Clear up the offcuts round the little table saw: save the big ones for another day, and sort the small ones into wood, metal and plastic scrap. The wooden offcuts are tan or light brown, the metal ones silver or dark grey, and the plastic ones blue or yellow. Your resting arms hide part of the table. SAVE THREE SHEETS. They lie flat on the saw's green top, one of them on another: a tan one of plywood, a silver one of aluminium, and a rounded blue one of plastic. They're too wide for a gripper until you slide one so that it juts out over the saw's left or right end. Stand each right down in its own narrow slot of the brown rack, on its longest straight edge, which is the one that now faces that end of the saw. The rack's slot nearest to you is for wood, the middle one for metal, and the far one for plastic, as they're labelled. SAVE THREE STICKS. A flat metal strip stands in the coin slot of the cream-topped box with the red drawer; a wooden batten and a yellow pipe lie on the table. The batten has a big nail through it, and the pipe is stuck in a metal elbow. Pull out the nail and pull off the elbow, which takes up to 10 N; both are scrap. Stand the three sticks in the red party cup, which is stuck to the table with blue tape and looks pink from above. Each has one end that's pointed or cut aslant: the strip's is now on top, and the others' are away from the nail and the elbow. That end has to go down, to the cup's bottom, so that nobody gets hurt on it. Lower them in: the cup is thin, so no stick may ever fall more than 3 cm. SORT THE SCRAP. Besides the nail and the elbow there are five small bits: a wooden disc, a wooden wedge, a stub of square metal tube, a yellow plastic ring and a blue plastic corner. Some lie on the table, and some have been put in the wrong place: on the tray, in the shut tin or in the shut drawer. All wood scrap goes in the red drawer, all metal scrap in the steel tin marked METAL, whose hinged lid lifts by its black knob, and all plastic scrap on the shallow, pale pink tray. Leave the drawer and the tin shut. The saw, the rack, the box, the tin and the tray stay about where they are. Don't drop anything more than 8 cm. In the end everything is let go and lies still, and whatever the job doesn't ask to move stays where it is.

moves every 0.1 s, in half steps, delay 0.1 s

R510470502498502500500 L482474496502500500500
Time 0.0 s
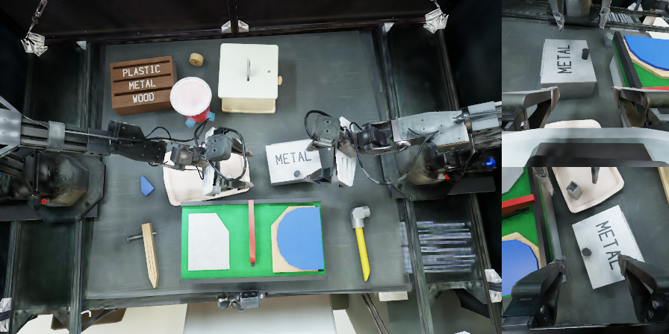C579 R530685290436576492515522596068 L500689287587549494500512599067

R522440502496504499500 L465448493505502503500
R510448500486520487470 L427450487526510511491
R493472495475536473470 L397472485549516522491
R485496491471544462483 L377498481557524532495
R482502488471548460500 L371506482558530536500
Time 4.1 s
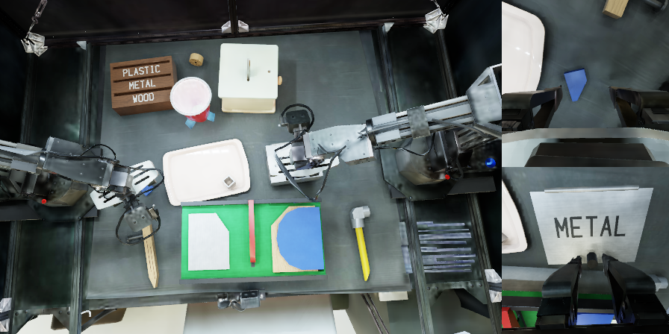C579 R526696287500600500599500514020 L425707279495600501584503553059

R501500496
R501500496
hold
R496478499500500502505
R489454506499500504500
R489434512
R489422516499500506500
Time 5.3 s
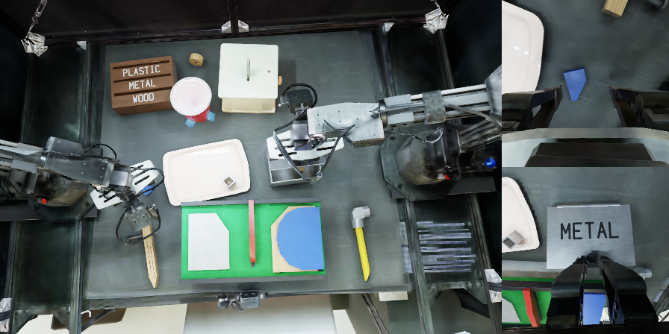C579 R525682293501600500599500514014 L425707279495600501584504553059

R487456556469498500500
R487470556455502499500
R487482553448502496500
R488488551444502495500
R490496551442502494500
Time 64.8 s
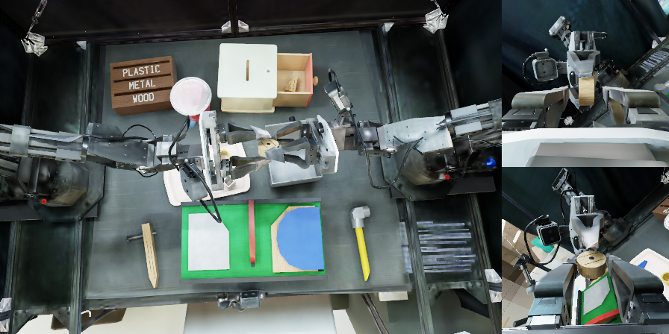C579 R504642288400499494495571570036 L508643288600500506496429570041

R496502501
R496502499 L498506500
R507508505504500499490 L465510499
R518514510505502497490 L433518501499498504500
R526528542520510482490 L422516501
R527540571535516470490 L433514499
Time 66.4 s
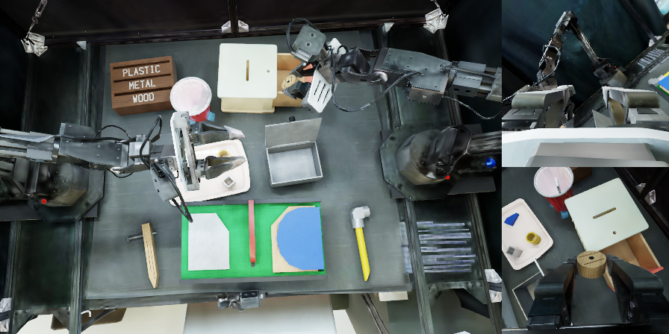C579 R520669337446581524538499592036 L496643289600500507495429570041

R531552600491488433490 L493514496
R527550587487488442490 L492514498
R520544553489492463490 L492514498
R513540525493496482490 L494516499
R505522507497498493490 L492514498
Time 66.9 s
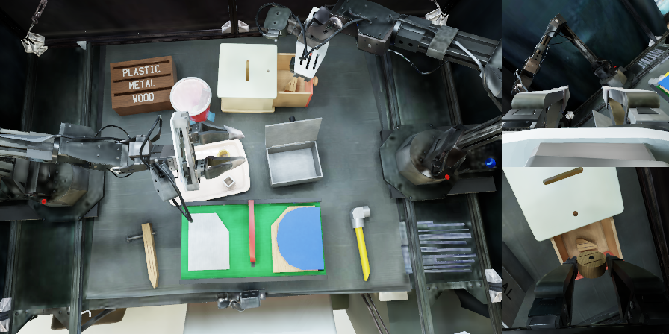C579 R525680352478597514530493595036 L496643289600500507495429570041

R500512502 L493514496
R500504502 L493516496
L493514496
L494514499
L493516496
L492514498
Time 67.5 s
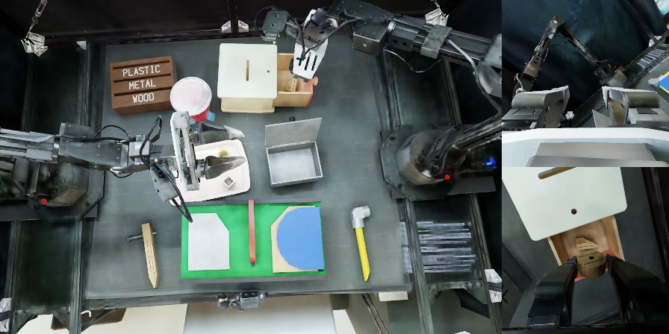C579 R526681352480597513529493595036 L496643289600500507495429570041

L494514499
L495514497
L494512499
L492514498
L493516496
L492514498
L493512496
L493514496
L494512499
L493514496
L492514498
R494518499502498502490 L478524500493502513500
R486536497 L461532500483502523500
R486562497 L429544500467500540500
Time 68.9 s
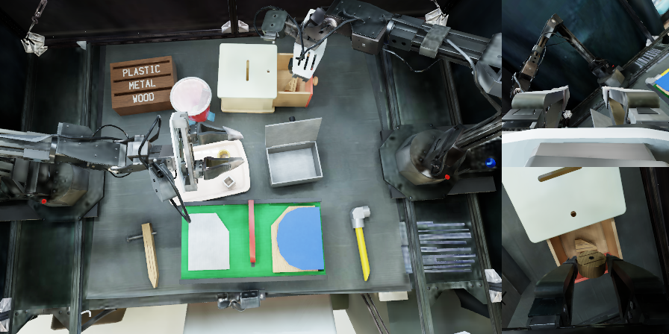C579 R524682353478597514529492595036 L495644288600504506498431572041

R491578496 L404556499459498553500
R495578495 L392552499454494558500
R497574493 L390550500454490558500
R495554493 L388552498457484563500
R498540491 L388550500463480564500
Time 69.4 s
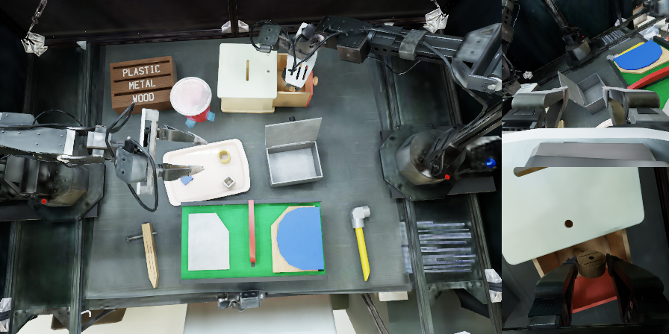C579 R522696355478596515529492595036 L474651286591541501516462591041

R500524488498498498514 L394546497468480567500
R502514488498498498507 L400548492472480570500
R503510486500498498505 L405548493475476573500
R504508489 L409548494480474571500
R502508488 L422542492487478565500
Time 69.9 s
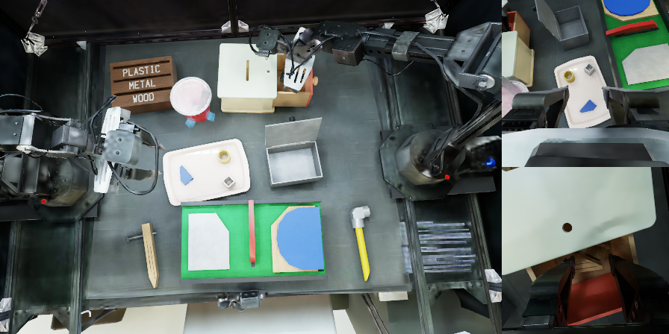C579 R522699355478596515529492595043 L451659285560580500509493599041

R504506489 L432532492491482557500
R502506488 L452522494496488542500
R504506489 L468516498498492530500
R504506489 L484512499498496518500
R504506489 L493510496500500510500
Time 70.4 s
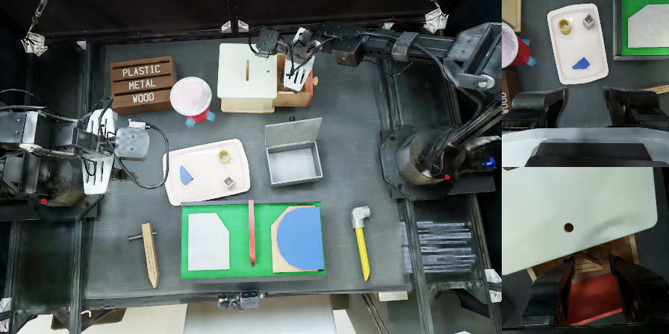C579 R522699355478596515528492596043 L440662284531595501497500600041

R502506488 L498510498
R504506491 L498512498
R502504488 L498510500
R502506488 L498512498
R505508487 L498510498
R504506489 L498510500
R502506488 L498512498
R504506491 L498512500
R504506491 L498512500
R504506491 L498512498
R504506489 L498510498
R504476489 L498510498
R505444487500500502500 L498512498
R507404487 L498512498
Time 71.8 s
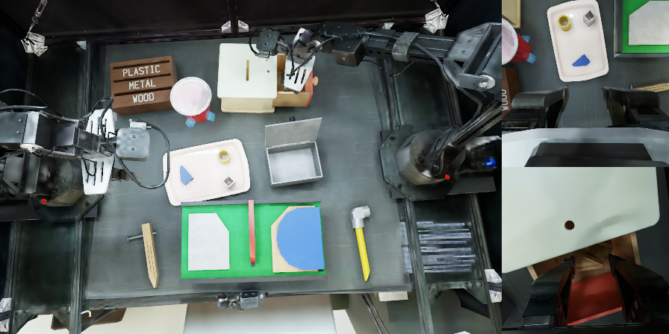C579 R523697354479597514528492596043 L439662284530595501497500600041

R506378489 L498512500
R529400489498490508500 L498512500
R551430490494484511500 L498510500
R570472496494478517466 L498510498
R583502494494476521466 L498512500
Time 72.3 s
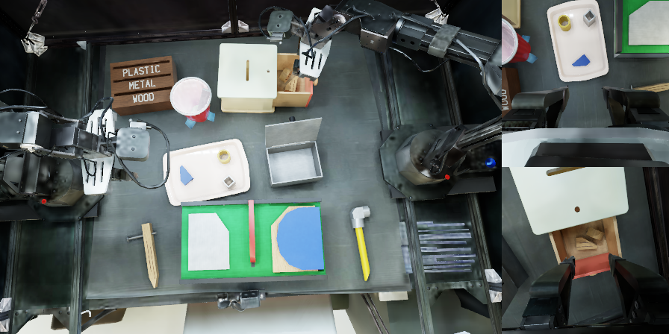C579 R528680352473596511520495598037 L439662284530595501497500600041

R565512493496482518479 L498510498
R556528493497490516500 L498510498
R555544489495490513500 L498512498
R559552489495490515500 L498512498
R542536494496496509500 L498512498
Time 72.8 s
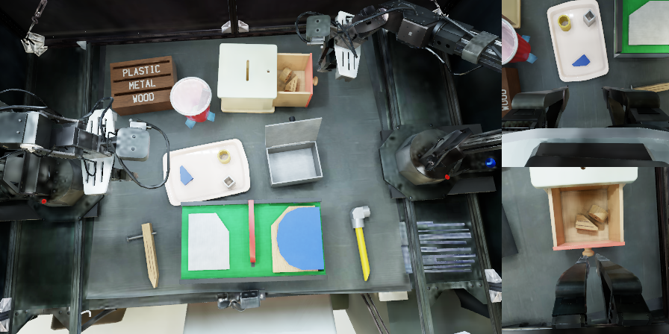C579 R543685352459591503503498600008 L439662284530595501497500600041

R533536490495500507500 L498510500
R527538487495500505500 L498512498
R529540489495500505500 L498510498
R524538491 L498510500
R520534490 L498508500
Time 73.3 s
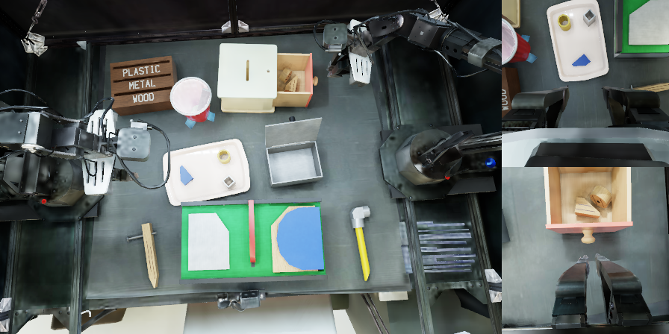C579 R549692352454589502502499600008 L439662284529596501497500600041

R516528489 L496508497
R517528487494500501500 L498508500
R511522488 L498508500
R506522489 L498508500
R500522488 L498508498
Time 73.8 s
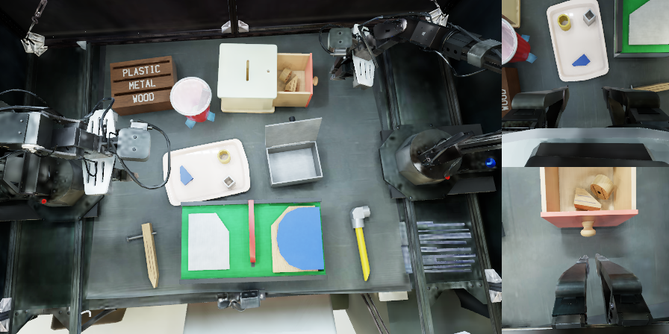C579 R551695352453588501502499600008 L439662284529596501497500600041

R499526484 L498508500
R499524484 L496510499
R499520484 L498508498
R499514484 L498508500
R499510484 L498508500
